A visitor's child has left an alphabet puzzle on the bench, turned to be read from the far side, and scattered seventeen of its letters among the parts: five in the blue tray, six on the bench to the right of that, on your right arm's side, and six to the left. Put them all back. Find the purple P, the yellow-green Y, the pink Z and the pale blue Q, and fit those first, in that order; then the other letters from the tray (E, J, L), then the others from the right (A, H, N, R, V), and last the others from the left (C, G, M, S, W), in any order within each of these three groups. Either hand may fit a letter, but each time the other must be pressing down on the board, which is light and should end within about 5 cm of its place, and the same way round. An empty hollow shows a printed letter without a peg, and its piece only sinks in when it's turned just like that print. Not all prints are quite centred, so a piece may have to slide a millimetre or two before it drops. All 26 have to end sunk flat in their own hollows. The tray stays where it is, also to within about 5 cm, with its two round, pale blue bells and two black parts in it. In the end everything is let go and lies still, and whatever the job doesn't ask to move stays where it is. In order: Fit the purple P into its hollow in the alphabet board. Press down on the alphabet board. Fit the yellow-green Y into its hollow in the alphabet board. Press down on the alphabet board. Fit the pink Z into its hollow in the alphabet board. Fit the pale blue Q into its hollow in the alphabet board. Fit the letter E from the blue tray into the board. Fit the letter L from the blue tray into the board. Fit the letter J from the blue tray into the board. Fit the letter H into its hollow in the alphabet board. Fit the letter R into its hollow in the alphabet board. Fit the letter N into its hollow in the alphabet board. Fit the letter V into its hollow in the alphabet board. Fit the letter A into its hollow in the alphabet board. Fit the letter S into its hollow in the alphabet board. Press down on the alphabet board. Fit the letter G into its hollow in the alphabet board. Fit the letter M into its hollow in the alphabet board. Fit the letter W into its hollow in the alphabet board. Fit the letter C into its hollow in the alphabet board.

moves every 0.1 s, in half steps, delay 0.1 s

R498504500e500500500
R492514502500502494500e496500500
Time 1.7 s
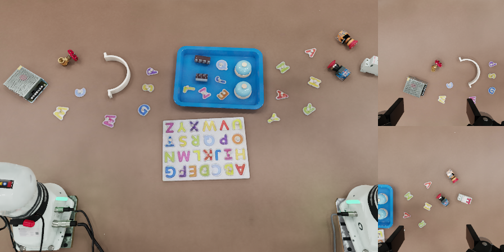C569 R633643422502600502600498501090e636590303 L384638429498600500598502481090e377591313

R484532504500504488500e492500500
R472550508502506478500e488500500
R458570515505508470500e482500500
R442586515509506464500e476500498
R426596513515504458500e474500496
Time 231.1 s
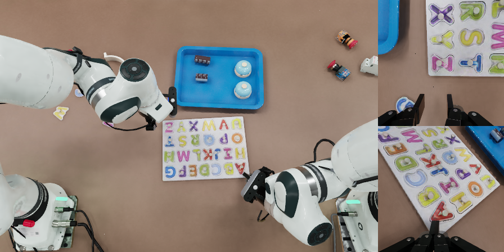C569 R541755307467576556553466577000e602596286 L462745356500600503496503400036e401593304

R498480512508500504500 L489498554494556500500
R500482508 L491498554494556500500
R502486506 L491498554494558500500
R506488506 L491496554494558500500
R508490504 L491496554494558500500
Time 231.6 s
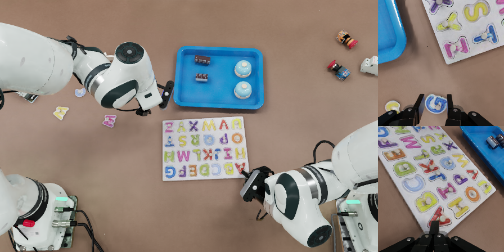C569 R540753308466573559553464577000e602595286 L458745368500600503461503408036e402595309

R510492504 L493498554492556500500
R508496502 L493498554492556500500
R506498500 L493500554492556500500
L495502556494558498500
L495504556494558498500
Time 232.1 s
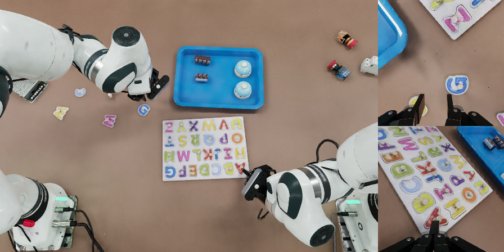C569 R541752309466573559554464576000e604594286 L455745381499600503432501427036e402597315

L495510552494556498500
L497512546492550498500
L501510534492540498500
L504512524494536498500
L506512516494534498500
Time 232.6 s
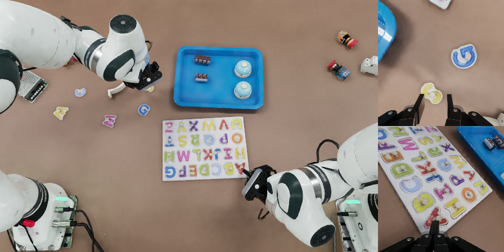C569 R541752309466573559554464576000e604594286 L452748391499600503414500449036e403600321

L506512508494532498500
L506510508494528498500
L506506506496522498500
L506506502496520498500
L506508500496522498500
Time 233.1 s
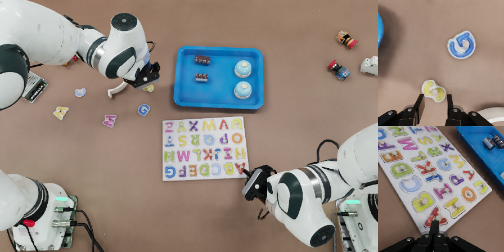C569 R541752309466573559554464576000e604594286 L452752393499600501407499463036e404603325

L506510498496522498500
L506508498498518498500
L506504500498514498500
L506498500498510498500
L506494500498508498500
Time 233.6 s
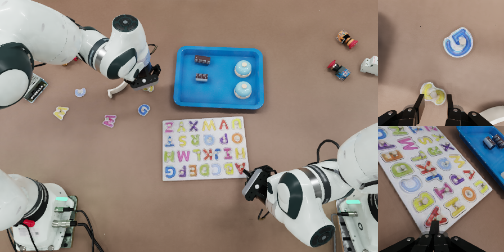C569 R541752309466573559554464576000e604594286 L452754393499600500405499468036e404604326

L506492500498508498500
L504492498498508498500
L504492496
L502494496
L502494494
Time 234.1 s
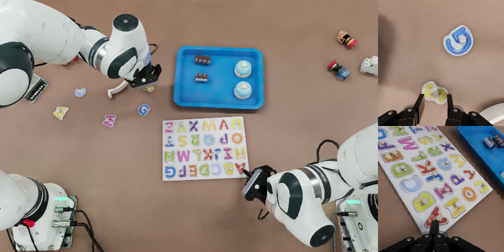C569 R541752309466573559554464576000e604594286 L453753394499600501404500472036e404604326

L500494494
L500496494
L500496496
L500496496
L500494498
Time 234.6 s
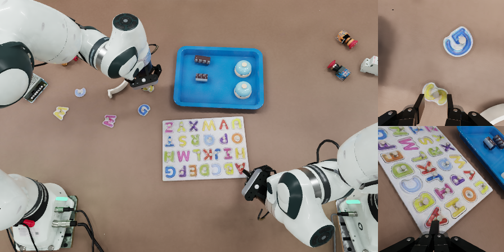C569 R541752309466573559554464576000e604594286 L453753393500600500404500472036e404604326

L500494498
L498496498
L498496498
hold
hold
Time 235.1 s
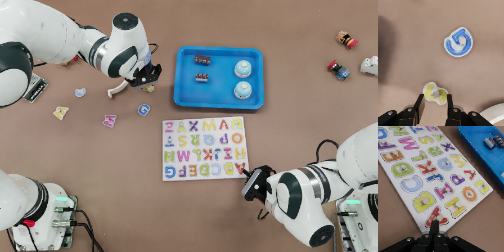C569 R541752309466573559554464576000e604595286 L453753394500600500404500472036e404604326

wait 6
L498512498
L500520498
L500524500
L504528502
L506526506
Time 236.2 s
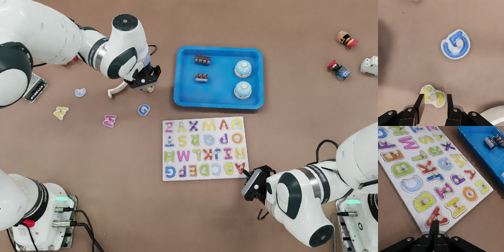C569 R541752309466573559554464576000e604595286 L452754392499600498404499472036e404604326

L508524508
L508522510
L508520510
R500506502 L508518510
R498512504 L506512508
